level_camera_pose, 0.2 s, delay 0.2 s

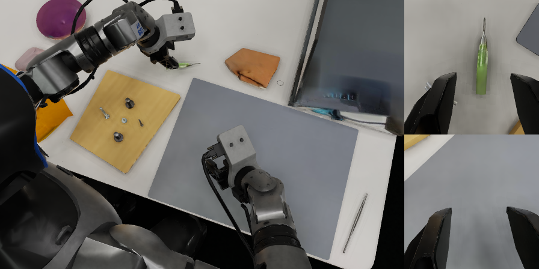R 35 687 160, -43 72 55, 87 16 46, 44. L -62 699 390, 39 92 8, 20 0 -98, 44. Camera 749, 0 96 29, 100 0 0
R509672290457572555587516546044 L485675348539592508520500402044

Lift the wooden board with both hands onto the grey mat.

R509672291459572556588515545052 L484675347539592507518500402052
